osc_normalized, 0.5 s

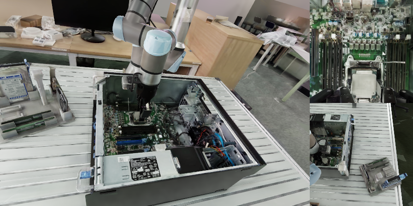R 337 -60 49, 0 0 -100, -100 2 0, 44. Camera 769 -226 506, -69 34 -63, 25 94 23

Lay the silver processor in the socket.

[0.001, 0.003, -0.024, 0.000, 0.000, 0.000, 0.90]
